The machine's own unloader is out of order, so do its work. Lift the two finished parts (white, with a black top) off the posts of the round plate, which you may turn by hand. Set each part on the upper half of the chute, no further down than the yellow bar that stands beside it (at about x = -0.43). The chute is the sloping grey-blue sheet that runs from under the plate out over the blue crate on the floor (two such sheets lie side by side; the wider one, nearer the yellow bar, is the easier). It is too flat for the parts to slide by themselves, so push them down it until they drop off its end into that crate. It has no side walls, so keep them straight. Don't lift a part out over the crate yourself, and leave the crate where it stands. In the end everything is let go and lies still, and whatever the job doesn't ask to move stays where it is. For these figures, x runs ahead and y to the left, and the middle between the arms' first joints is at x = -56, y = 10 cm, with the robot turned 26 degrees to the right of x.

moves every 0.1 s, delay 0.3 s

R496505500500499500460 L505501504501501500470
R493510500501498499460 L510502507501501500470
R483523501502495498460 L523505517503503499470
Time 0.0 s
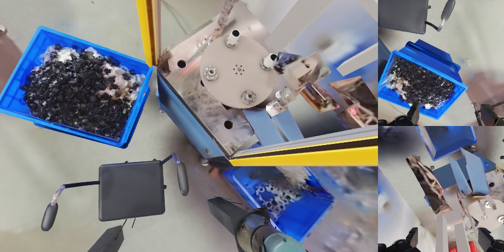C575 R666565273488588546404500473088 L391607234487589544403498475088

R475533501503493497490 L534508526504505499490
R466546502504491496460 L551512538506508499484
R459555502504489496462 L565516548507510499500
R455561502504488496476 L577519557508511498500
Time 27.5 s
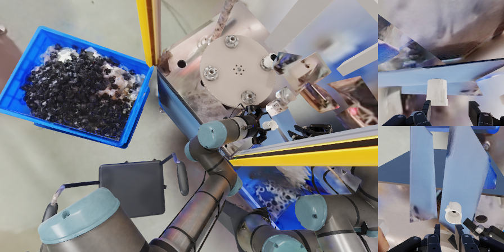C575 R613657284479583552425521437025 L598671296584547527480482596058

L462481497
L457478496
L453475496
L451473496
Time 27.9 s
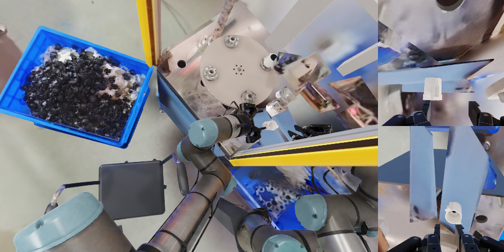C575 R613657284479583552425521437025 L591667296584547527480482596058

L457477496
L463481497
L473487498
L480491498
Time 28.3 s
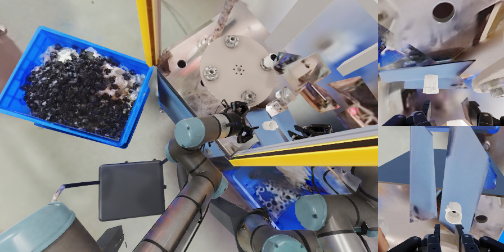C575 R613657284479583552425521437025 L580661295584547527479482596058

L487495499
L492497499
L495499500
L497500500
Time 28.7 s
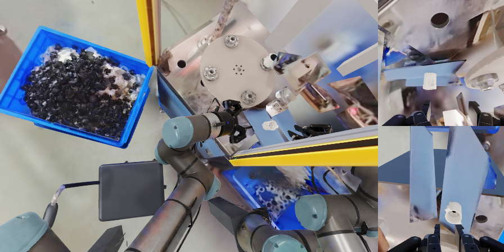C575 R613657284479583552425521437025 L573658294584547527479482596058

hold
hold
hold
R496503504 L497501506499499500500
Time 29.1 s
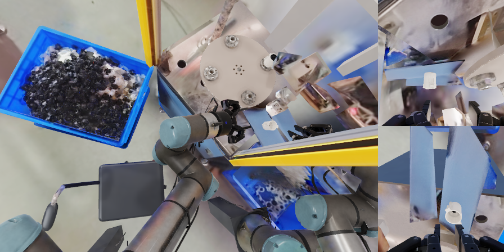C575 R613657285479583552425521437025 L572657294584547527479482596058

R493506507 L495501511498498500500
R486514516501499500500 L488500526497496500500
R480520523 L482500539496493501500
R475525529502498500500 L474501557494490502500
R471528533 L467501570493488502500
R471530532 L462501580492487503500
R473531531502498501500 L459501587491486503500
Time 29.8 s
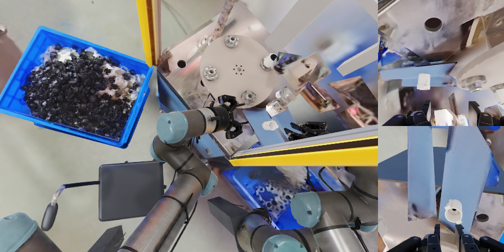C575 R610660289479582553425521437025 L569657301583548529476484596058

R477531526 L457501590491485503500
R481530521 L456501591491485503500
R485529517 L455502592491485503500
R487528514 L455502592491485503500
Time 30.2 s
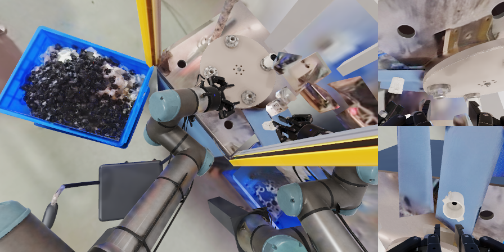C575 R603667297478581554426522436025 L560656320578552534466490593058

R493525508498501498500 L457504587491485502500
R497522502496501496500 L459506583491486502500
R503519496494502493500 L468516562493489502500
R507515491493503491500 L476525543495493501500
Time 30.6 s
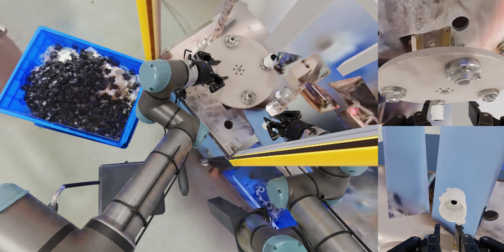C575 R599674301477581554427522436025 L549656342572557540454495589058

R510514487490503489500 L485530522497496501500
R512511484489504487500 L492531506
R514509482487505486500 L496524495499501500500
R515508481487505484500 L499517488
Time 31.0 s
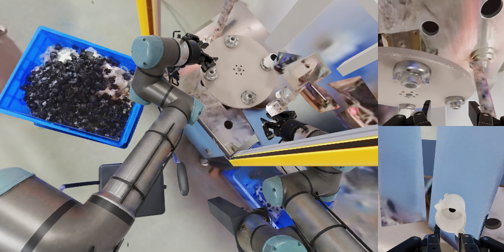C575 R600678300483585550427523436025 L541659356568560543447500585058

R517507479485505484500 L501512481499503500500
R519507478483506484500 L502507476500504500500
R521507475483503484500 L507505467500506500500
R524507473483501485500 L511503461500507500500
